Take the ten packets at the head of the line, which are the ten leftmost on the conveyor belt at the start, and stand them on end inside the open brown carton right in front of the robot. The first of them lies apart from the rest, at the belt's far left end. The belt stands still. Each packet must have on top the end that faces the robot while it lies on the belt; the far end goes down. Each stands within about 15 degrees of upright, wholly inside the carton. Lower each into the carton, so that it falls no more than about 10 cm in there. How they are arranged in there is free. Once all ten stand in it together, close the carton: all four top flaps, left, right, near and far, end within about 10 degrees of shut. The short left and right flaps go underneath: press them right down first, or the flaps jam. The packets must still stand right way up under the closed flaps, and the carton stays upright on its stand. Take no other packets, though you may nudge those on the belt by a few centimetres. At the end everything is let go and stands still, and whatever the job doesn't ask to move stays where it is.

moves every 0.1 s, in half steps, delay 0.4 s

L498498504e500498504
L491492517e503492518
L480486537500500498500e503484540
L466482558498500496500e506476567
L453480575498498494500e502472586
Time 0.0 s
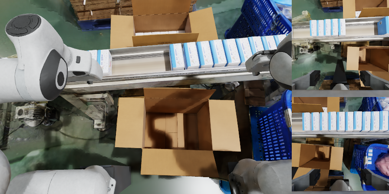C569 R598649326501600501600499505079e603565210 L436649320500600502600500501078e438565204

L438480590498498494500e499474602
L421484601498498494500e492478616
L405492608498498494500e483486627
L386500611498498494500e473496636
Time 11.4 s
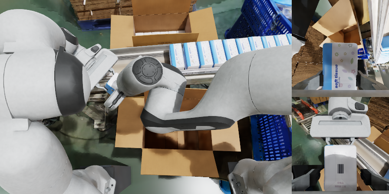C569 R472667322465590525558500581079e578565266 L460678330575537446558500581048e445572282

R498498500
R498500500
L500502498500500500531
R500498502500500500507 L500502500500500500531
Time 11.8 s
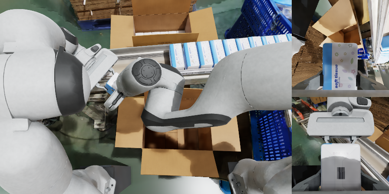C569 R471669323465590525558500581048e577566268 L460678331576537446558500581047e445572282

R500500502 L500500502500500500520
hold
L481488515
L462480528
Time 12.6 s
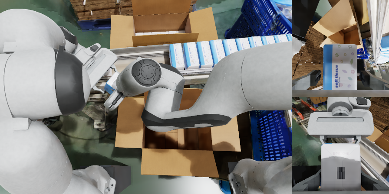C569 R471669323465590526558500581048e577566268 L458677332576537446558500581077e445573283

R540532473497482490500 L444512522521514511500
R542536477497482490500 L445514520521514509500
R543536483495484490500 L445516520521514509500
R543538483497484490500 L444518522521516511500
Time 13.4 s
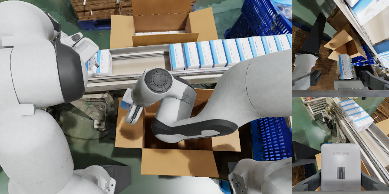C569 R487684312475596513536497593048e580565268 L434679344561558446571490569077e442576288

R541540489497482490500 L446516522521514511500
R541542489497482490500 L446516522521514511500
R541544491497484490500 L444516522521514511500
R541544491497482490500 L445518520519516509500
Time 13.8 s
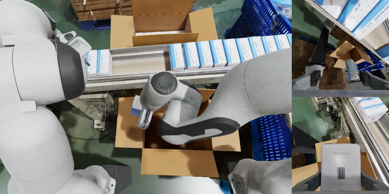C569 R495691310480598508526497597048e580566270 L424683348552568449578486561077e442577289

R541542491497482490500 L445516520519516509500
R543542489497484490500 L444516522521514509500
R524524496498490494500 L444516522521514511500
R506508500 L445518520521514511500
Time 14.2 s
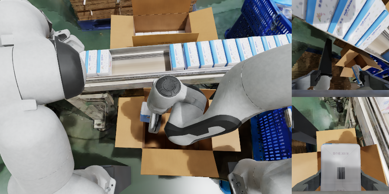C569 R503700307487599503512499599048e580567274 L413686352541580455585484550077e441578289

R496498502 L447518520519514511500
L445516520521514509500
L445516520521516509500
L445516520521514509500
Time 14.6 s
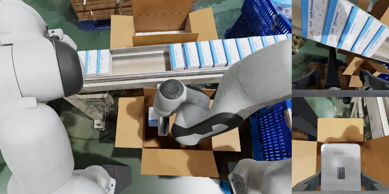C569 R509706306493600500503500600048e580569277 L400690358529589466592484536077e440579291

L448518523521514509500
L448518525521514509500
L452516521519512509500
L459514517516510507500
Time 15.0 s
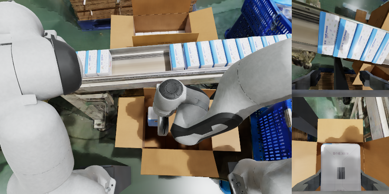C569 R509706306493600500503500600048e580569277 L389693362520595476596486524077e439580292

L469510514514508505500
L483506509508506503500
L485506509508504503500
L485506509508504503500
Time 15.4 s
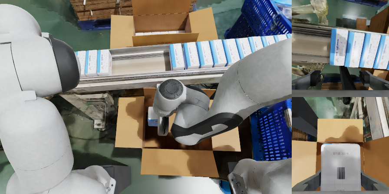C569 R510706306493600500503500600048e580569277 L378696367511599489599491512077e436581294

L481506509508504505500
L486504505506504502500
L487504507506504502500
L485504507506504502500
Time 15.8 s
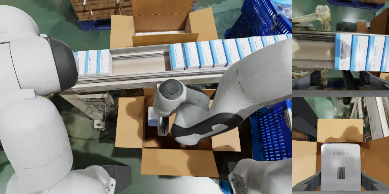C569 R510706306493600500503500600048e580569277 L375697368508599494599492508077e435582294

L485506507506502502500
L493502508
L496502504
hold
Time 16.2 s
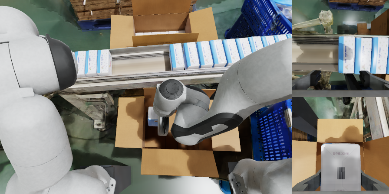C569 R510706306493600500503500600048e580569277 L371698369506600498600494505077e434583295

hold
hold
hold
R498524500 L502510506
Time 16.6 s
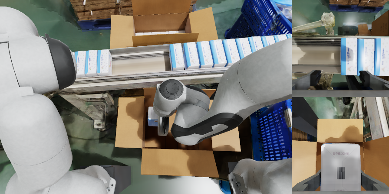C569 R510706306493600500503500600048e579569277 L370699370505600500600495504077e434584296

R498548498 L501520510
R496568498 L503528512
R494566504 L501526514
R490558505 L501524512
R484558501 L499524514
R484560501 L501526512
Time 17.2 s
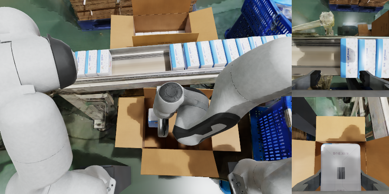C569 R510712305493600500503500600048e576572280 L370701371505600499600495504077e433585297

R484562505 L501524514
R486562505 L501524514
R484562503 L499524514500498500500
R486560501 L501528508
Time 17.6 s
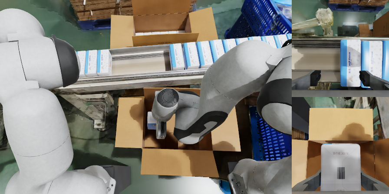C569 R508725305493600500503500600048e567580287 L371707374505600499600495504077e433589300

R488560503 L502532502
R494562504 L490522499
R496564502 L478510499
R498564502 L466506498
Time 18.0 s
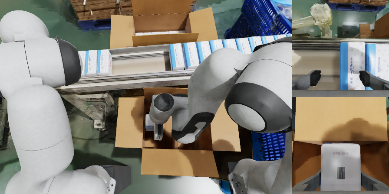C569 R505738305493600500503500600048e557591291 L371713376506600499600495505077e432594304

R498562502 L464508498
R498562504 L476498498
R498562502 L490486499
R496564500 L516482501
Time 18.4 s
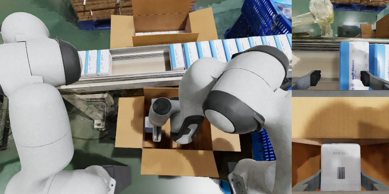C569 R505749305493600500503500600048e550600292 L369715376506600500600494505077e431596305

R498562500 L536480504
R498564502 L536494504
R498562502 L524504504
R496564504 L506524500
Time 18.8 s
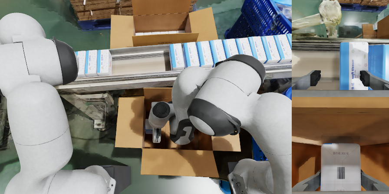C569 R505763305493600500503500600048e543613293 L365713377506600500600494505077e430596305

R494564502 L504536500
R494552502 L502538502
R498540502 L500530502
R500520502 L500510502502500500467
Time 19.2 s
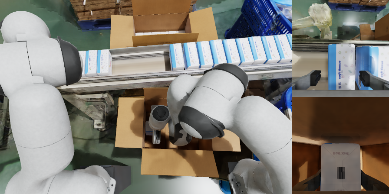C569 R505773305493600500503500600048e540623293 L371713377506600499600494505077e432595305

R500508500 L498502500502500500467
R498502500500502500520 L500500500500500500482
R500500500500502500520
R500500500500500500514
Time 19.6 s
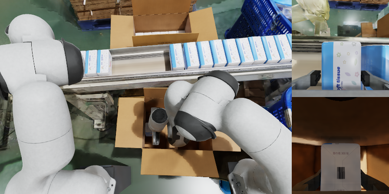C569 R504783306493600500503500600048e538632293 L371720377505600499600495505070e432599307

hold
R504454498 L498452500
R504406498 L494404500
R508370499 L505370492498498500500
